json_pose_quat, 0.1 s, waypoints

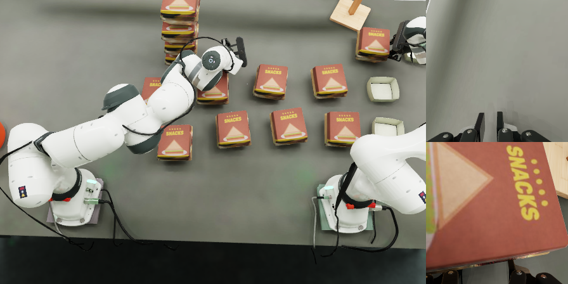R 676 -799 35, 42 28 -86, 90 -26 35, 44. L 637 -80 33, 62 -25 -74, -78 -25 -57, 18. Camera -222 -20 1242, 33 1 -94, 3 -100 0
{"right": {"position": [0.676, -0.799, 0.035], "rotation": [0.023, 0.751, 0.606, 0.259], "gripper": 0.044}, "left": {"position": [0.637, -0.080, 0.033], "rotation": [0.111, -0.714, 0.602, -0.340], "gripper": 0.018}}

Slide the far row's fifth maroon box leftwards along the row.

{"right": {"position": [0.689, -0.747, 0.030], "rotation": [0.012, 0.730, 0.629, 0.265], "gripper": 0.043}, "left": {"position": [0.644, -0.084, 0.032], "rotation": [0.105, -0.718, 0.590, -0.354]}}
